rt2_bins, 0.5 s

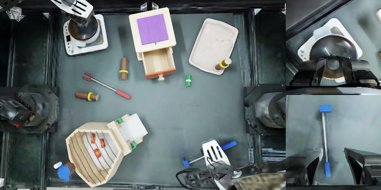R -163 -210 79, 1 2 -100, 93 36 2, 41. L 323 253 118, 0 -2 -100, -49 -87 1, 24. Camera -1 5 702, 9 3 -100, 0 -100 -3

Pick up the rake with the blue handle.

0 125 127 120 127 129 131 90 129 128 128 128 128 128 255
